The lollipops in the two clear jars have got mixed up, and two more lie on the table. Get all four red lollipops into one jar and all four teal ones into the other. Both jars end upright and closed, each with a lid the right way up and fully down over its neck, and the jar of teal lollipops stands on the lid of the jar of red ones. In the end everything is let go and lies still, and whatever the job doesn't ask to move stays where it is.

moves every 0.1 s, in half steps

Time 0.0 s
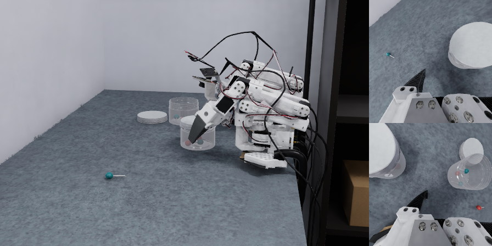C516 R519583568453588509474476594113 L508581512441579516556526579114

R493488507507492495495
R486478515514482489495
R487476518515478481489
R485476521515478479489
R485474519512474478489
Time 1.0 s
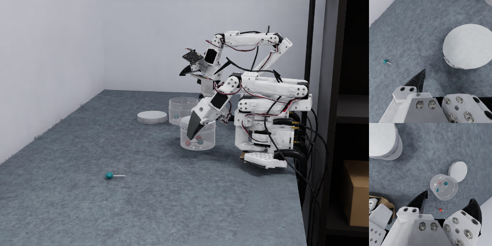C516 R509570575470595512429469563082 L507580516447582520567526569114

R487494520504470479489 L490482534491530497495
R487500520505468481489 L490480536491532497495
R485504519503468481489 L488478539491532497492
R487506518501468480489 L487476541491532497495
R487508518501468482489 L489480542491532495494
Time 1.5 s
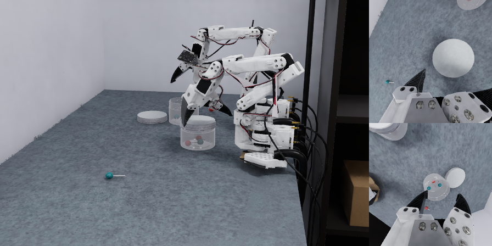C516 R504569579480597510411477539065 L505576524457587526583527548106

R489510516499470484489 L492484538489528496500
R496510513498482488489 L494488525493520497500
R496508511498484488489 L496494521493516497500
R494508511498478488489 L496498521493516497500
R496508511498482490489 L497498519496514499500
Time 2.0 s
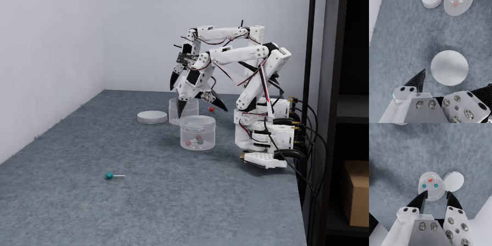C516 R501571581486599508403485517045 L503574532465589527591527530102

R500508510498488490489 L498498514496510499500
R499508508496486490489 L498498511496508499500
R496508511496482490489 L498498511498508498500
R498508511496484490489 L500500510498508498500
R499508508497488492489 L501500506498506500500
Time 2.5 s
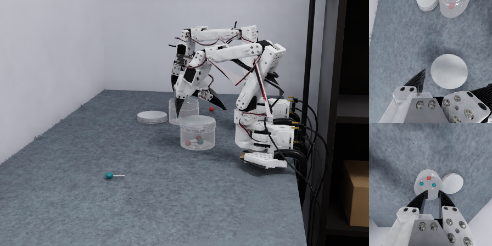C516 R499572583490599506401490503026 L502573534467590527593527525102

R501506506497490492489
R505506503497494494491
R505504503497500496495
R505504503
R507504503
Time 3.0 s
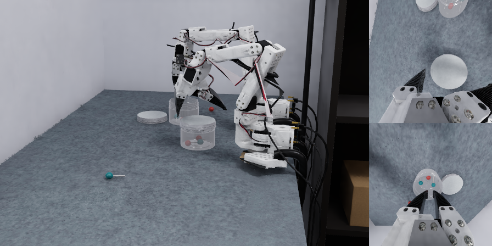C516 R498572584492599506400492501016 L503573535467590527593527524102

R507504503
R504502501
hold
hold
hold
R504514499500490498500 L500506502
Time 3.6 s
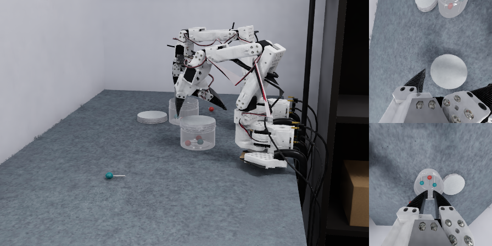C516 R499573584493600505400494499016 L503574535467591527593527523102

R506530499500482498500 L499512504
R504540499500488500500 L501516504
R502544500500492500500 L501516504
R502548500 L502516500
R500552500 L502516500
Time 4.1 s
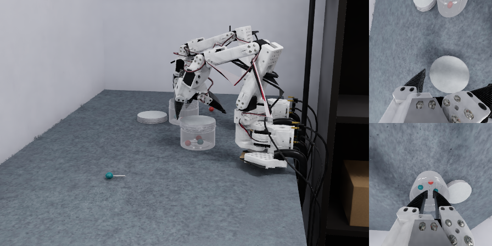C516 R499583584493600505401494490016 L502576536467590528594527523102

R500540500 L502516500
R502528500 L504516499
R500524500 L502516498
R500524498 L502516498
R500522500 L502514498
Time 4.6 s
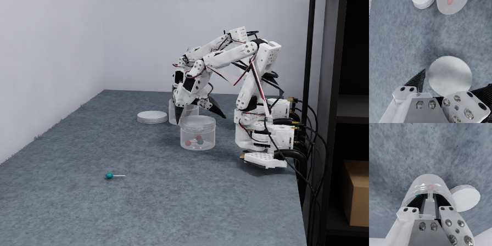C516 R498589584493600505401493490016 L502579536467590528594527522102

R502522500 L502514498
R506518497497500496495 L502510498500498498495
R509516494497500494495 L502506498500498498495
R509514494497500494492 L502504498500498498489
R509510494497500494493 L502504498500498498489
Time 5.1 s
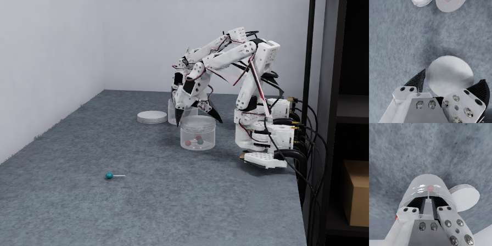C516 R497590585491599506401491490006 L502580536468591528594527522093

R507510495497500496495 L502504498500498500489
R507510495 L500502498500498500489
R508510497 L500500500500498500489
R506508497 L500500500500500500495
R506508497 L500500500500500500495
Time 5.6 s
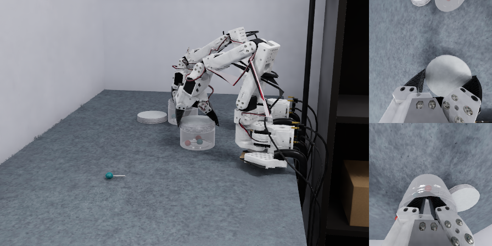C516 R497590585491599506401491490002 L503580536468591528594527522087

R504492497 L496482501502498502495
R502476500500500500500 L496464503502500502505
R502460498 L496454487502492502500
R500448500 L489448473503484504500
R494430503503500508500 L490462451500476502500
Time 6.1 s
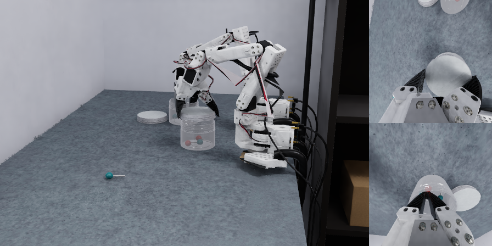C516 R501586583497600503400497490002 L502573531467591525592526529087

R490420504503500508500 L492476441500470502500
R485418493504504510500 L495486438498468498500
R482420479504506511500 L498490440498468498500
R485446482504504511500 L500492465500482500500
R475474464504510510500 L500498474498486500500
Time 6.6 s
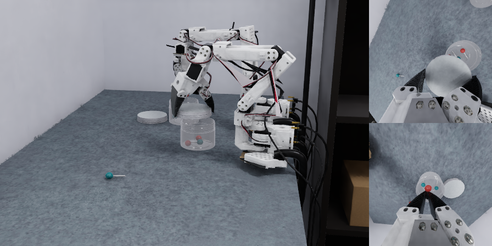C516 R500572581496600504400496494002 L500569520460590517582527550087

R470484442501518506500 L500504465498482498500
R468486434499516506500 L499504462498480498500
R469502438499518506500 L498508464498480500500
R469518440499518506500 L498512464500478500500
R469522440499518506500 L496512464500478502500
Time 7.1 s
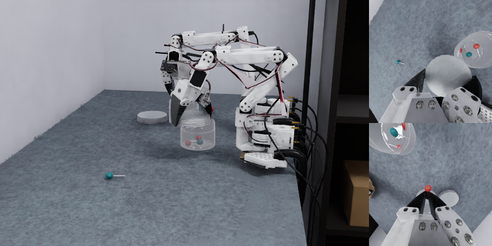C516 R493575566495600503402495517002 L499572509459591508570526567087

R469520438499520508500 L494520465498478502500
R465520437497520509500 L497532462498478500500
R466512445498516511500 L502532465499480496500
R468514445497520509500 L500534464499478496500
R467518441495524509500 L497540458498476498500
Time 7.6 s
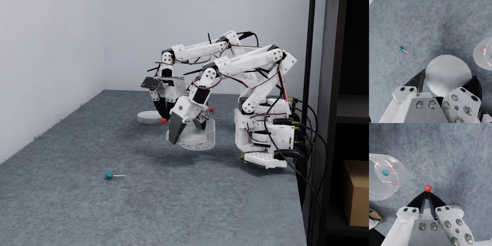C516 R486583552495600502408495538002 L498579500457590498553527580087

R473512450497516509500 L500532467500482498500
R478508457497514507500 L501528471500484498500
R481506459497516505500 L499528468498482500500
R485506462498514502500 L501528471500484498500
R486500468499510504500 L500522478500490498500
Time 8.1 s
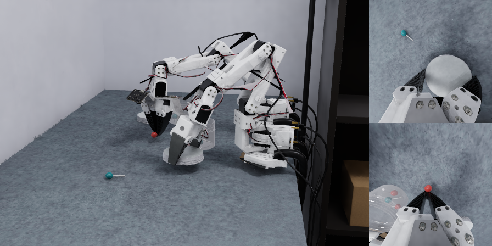C516 R482588543495600501415495552002 L497587492458590491539527588087

R488496478499506504500 L502512486500494498500
R494498487 L501510496
R495502493499500506500 L500512498
R495504493499498506500 L502514500
R494498491499498506500 L502508500
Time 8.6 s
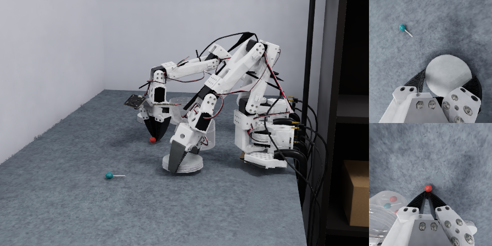C516 R482590542495600501416495554002 L497590491459591490537527589087

R494498491499498506500 L504510499
R497506492 L502514500
R499508492 L502514500
R499506492 L500508500
R501504494 L502504500
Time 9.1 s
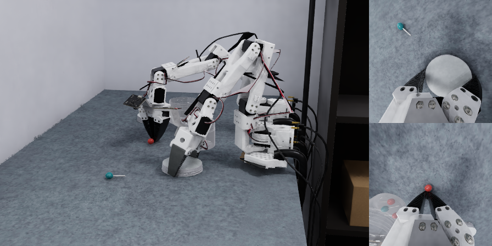C516 R480591542492600500416493554002 L497592491458590489537528589087

R501504494 L504504499
R501504494 L504504501
R501502494 L504504501
R503504493 L504504501
R501502494 L504504501
R501502496 L504504499
R501502496 L502502500
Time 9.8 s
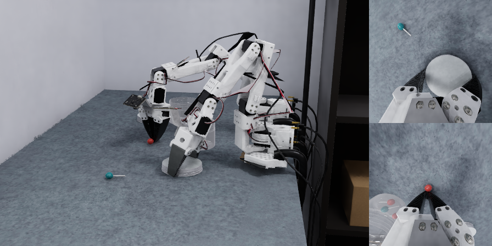C516 R480591542491600500416493554002 L497592490458590489537528589087

R501502496
hold
hold
hold
R502500500500500498512 L502502500500500498514
R502500500500500498512 L502502500500500498512
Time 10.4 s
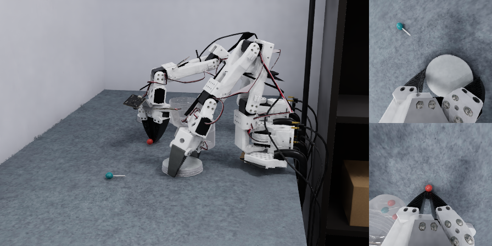C516 R480591541490600500416492554004 L497592490458590489537528588090

R502502502500500498509 L502500502500500500508
hold
hold
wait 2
R499480506500500502500 L493486497
R496460511499500504500 L489470494500498502500
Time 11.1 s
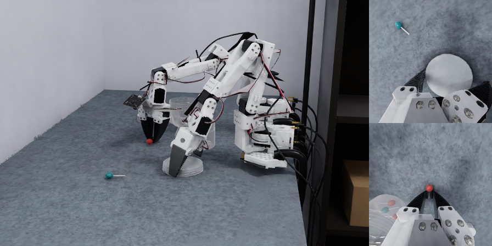C516 R481591541492600500416493554013 L498592491461592490538525589098

R507448503500488502500 L486454492503490506500
R509436494499474506500 L485444493506484509500
R505436491498468511500 L483452495510476508495
R505442491498466511500 L485464496511470506495
R507444495498468511500 L485468496511470506489
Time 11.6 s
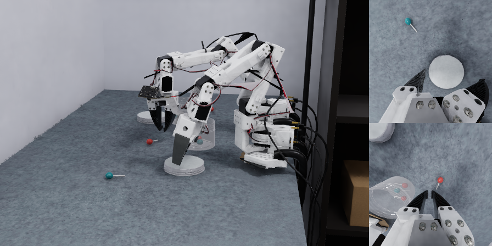C516 R487583540498600502405497530013 L499585491467594492523516596093

R507442495498468513500 L485472496511470506489
R507444495498468511500 L487476498511470504489
R507444493498466511500 L488478502511472502489
R507446493496466513500 L488478502511472502489
R509446494496468513500 L488476500509470505489
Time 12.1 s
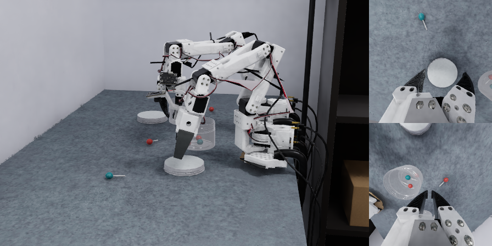C516 R492575538497600502400497498013 L499582491472596494495505600074

R511452496498468511500 L488476500509470503489
R509458494498466511500 L490478500509470503489
R509464494496466513500 L490480500507474503489
R507468493496468513500 L490480500507476503489
R507472493496468513500 L488482500503484506490
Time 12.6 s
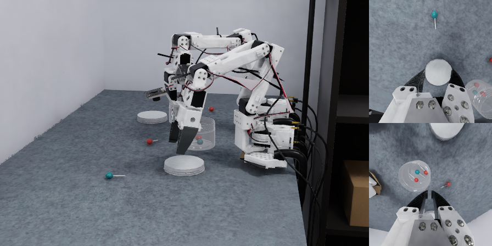C516 R497571536498600502406498467013 L499580491477597496471497596055

R509476494496466513500 L488484500501492506494
R509480494496466513500 L490486500501494506500
R507482493496466513500 L490488500499498506500
R509486492496468513500 L490488500499500506500
R509486492496466513500 L490488500499500506500
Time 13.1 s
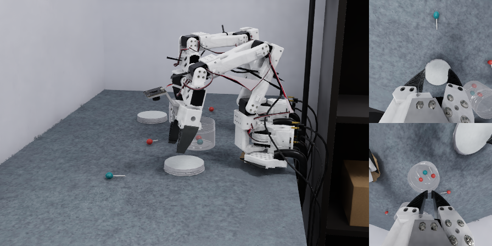C516 R502572534498600503419500441013 L499579491478597496468497595051

R509488492496466511500 L490488500499500506500
R507488493494468513500 L492492501
R499484496494482513500 L496496501
R497484496494484513500 L498496498
R501486494494478511500
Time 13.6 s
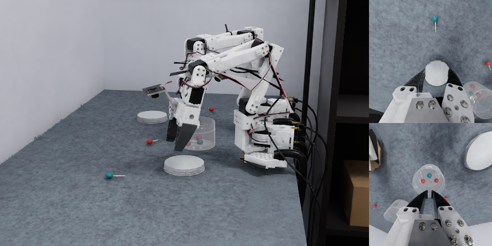C516 R507574533498600503438501421013 L498578491476597495468496595051

R501486494494480511500
R499486494494480513500
R499486494494478513500
R497484494494486511500
R493482495494492511500
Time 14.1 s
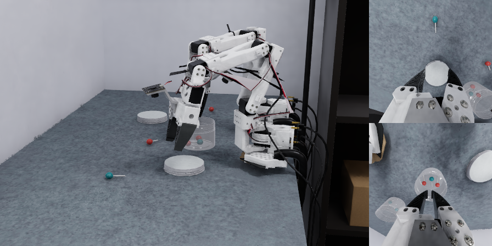C516 R509575532498600503452502412013 L498578491476597495468496595051

R491482493492490514500
R491482495492494514500
R489482496492500514500
R489480496492500514500
R489480496492500512500
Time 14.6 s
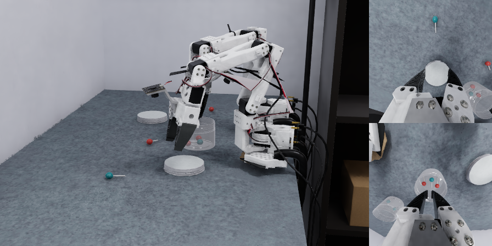C516 R510575532498600503456501410013 L498578491476597495468496595051

R487480498494500511500
R487480498494500511500
R491486497495502509500
R494492499497502507500
R496494501
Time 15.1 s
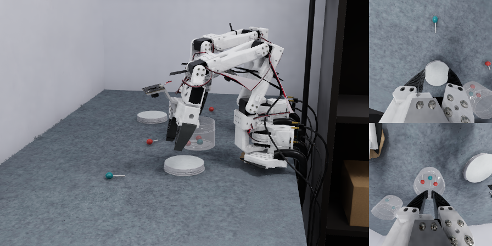C516 R509573531494600500456498410013 L498578491476597495468496595051

hold
hold
hold
hold
R499514506500504498500
R500528514502510498500
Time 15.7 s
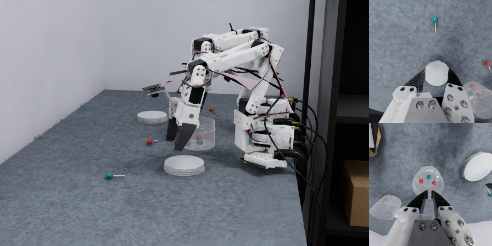C516 R509574531492600499456496410013 L498578491476597495468496595051

R502542514501508496500 L500500498
R502550510501506496500 L501500496
R503554506
R503556506503502495500
R503542508
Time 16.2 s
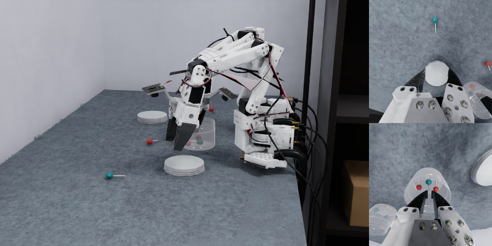C516 R508585532491600499454495411013 L498578491476597495468496595051

R505530507503502495500
R505528505
R503528506
R503526508
R505526505
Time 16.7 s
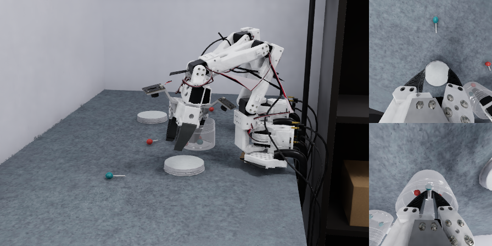C516 R507590532491600499454495411013 L498578491476597495467496594051

R505518507503502495495
R505512507503502495495
R507512507503502495494
R507512507503502495495
R507512507503502493495
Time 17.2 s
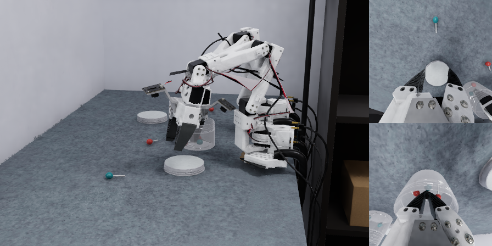C516 R507590531490599498454494411001 L498578491476597495468496595051

R507512507503502493500
R507510507
R507510507
R505494503502502498505
R500476500
R502460502
R498444498
R493428493494500511500
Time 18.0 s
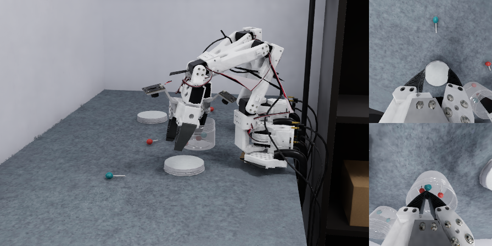C516 R509586533496600502453500412001 L498578491476597495468496595051

R495418493494498511500
R492420503495506509500 L489504530504504501500
R492428514495512509500 L480508558508506501500
R494452511495510509500 L483506545506506499500
R493472517496514511500 L481504544506504501495
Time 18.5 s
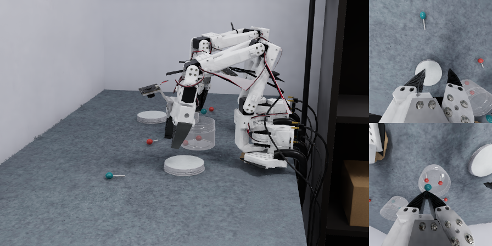C516 R509573536494600501447498415001 L496579499478598500471494595050

R493482532495522509500 L476506561508502501495
R493486532497522507500 L479506556506504499494
R493486528497522507500 L480506558506502499492
R493486530497524509500 L477508567508498497494
R495486531497522509500 L479508565506498497500
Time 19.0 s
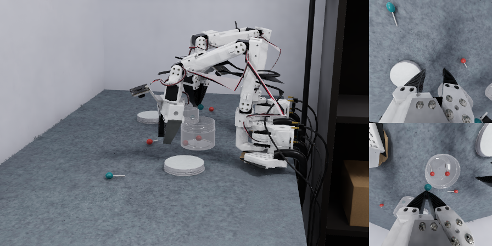C516 R507572544494600502431497428001 L492582514483598505471490595040

R495486531497522509500 L479506565506496497495
R493486530497524509500 L477506569505494495495
R493486530497524509500 L477506569505494495500
R492486536497526509500 L477504567505490495500
R491486542498532511500 L475504569505488495500
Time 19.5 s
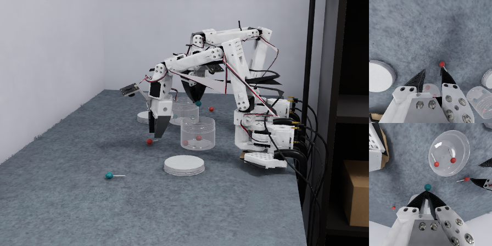C516 R506572554494600502416496446001 L486584531487599508464488593036

R492486526500520510500 L484502547504494499500
R491488528500520510500 L493500530502496500495
R487488541500530510500 L497504527502494498495
R486488549500536510500 L499504520
R486488549500534510500 L500500510
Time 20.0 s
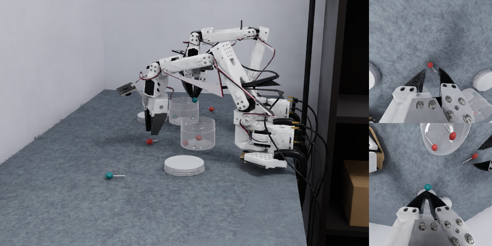C516 R504572564492600504405493469001 L484584537487599508461487591031

R488490551500536510500 L501500506
R487492553502534510500 L501500506
R487492553501532508500 L501500504
R488492547501528508500 L501500504
R490490536502522510500
